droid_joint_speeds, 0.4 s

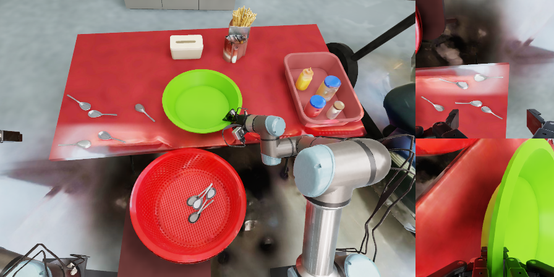R joints 100 -53 110 -188 -65 65, 654 -138 74, 52 52 -68, 48 48 74, 18. L joints 73 -126 113 -102 -82 -16, 373 563 413, 45 1 -89, -2 100 0, 87. Camera -2 -2 1078, 49 -4 -87, -2 -100 3

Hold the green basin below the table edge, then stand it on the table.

[0.00, -0.11, -0.01, 0.12, 0.00, 0.00, 1.00, 0.00, 0.00, 0.00, 0.00, 0.00, 0.00, 0.00]
